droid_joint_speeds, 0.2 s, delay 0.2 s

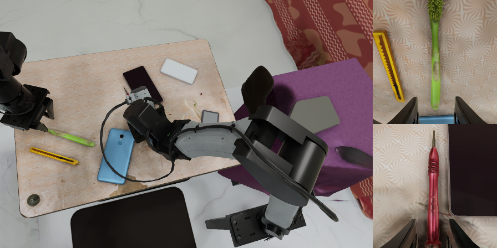R joints 44 113 54 9 19 20, 365 -37 15, 67 18 -72, 28 -96 1, 28. L joints -12 120 97 -72 11 -72, 365 198 77, -13 -16 -98, 87 -50 -3, 33. Camera 62 1 728, 33 -21 -92, -25 -96 14

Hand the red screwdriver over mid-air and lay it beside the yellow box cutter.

[0.00, 0.00, 0.00, 0.00, 0.00, 0.00, 1.00, 0.01, 0.00, -0.01, 0.00, 0.00, 0.01, 0.65]
